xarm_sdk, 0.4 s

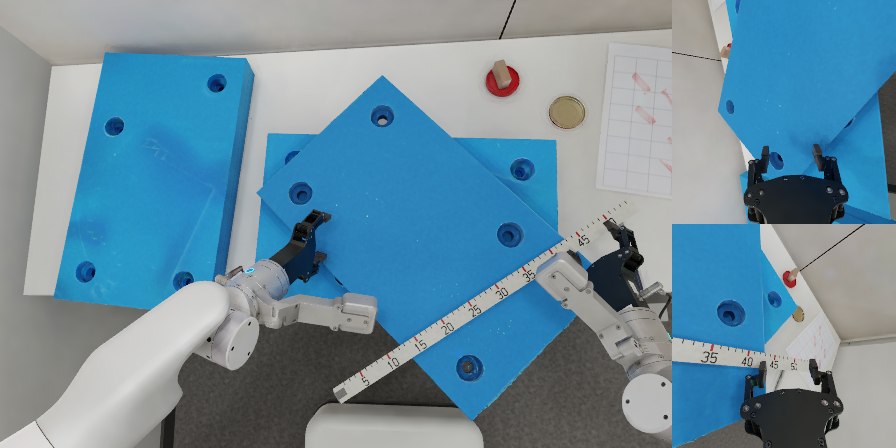R 561 -291 186, 78 -1 -63, 52 -56 64, 61. L 578 106 183, 52 -35 -78, -79 16 -60, 62. Camera 460 4 894, 19 11 -98, 0 -99 -11
right.set_servo_cartesian([561.2, -290.9, 186.4, 134.4, -25.6, 66.5])
right.set_gripper_position(737)
left.set_servo_cartesian([577.6, 106.1, 183.2, -142.6, -11.0, -110.0])
left.set_gripper_position(749)

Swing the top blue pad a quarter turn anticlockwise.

right.set_servo_cartesian([532.0, -309.5, 183.3, 137.4, -28.0, 57.2])
right.set_gripper_position(747)
left.set_servo_cartesian([623.1, 140.4, 182.1, -138.7, -8.1, -114.2])
left.set_gripper_position(748)
